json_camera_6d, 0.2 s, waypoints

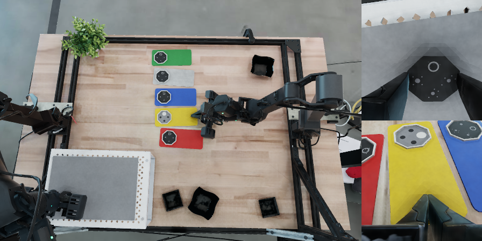R 53 -17 962, -79 5 61, 13 -96 25, 0. L -341 232 715, 0 26 97, -99 -13 3, 46. Camera 938, -1 -25 -97
{"right": {"position": [0.053, -0.017, 0.962], "rotation": [-0.601, -0.281, -0.749, 0.133, -0.958, 0.253], "gripper": 0.000}, "left": {"position": [-0.341, 0.232, 0.715], "rotation": [-0.137, 0.958, -0.254, -0.991, -0.133, 0.033], "gripper": 0.046}}

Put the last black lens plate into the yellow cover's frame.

{"right": {"position": [0.053, -0.017, 0.962], "rotation": [-0.601, -0.281, -0.749, 0.133, -0.958, 0.253], "gripper": 0.000}, "left": {"position": [-0.309, 0.194, 0.707], "rotation": [0.263, 0.924, -0.278, -0.965, 0.257, -0.058], "gripper": 0.042}}
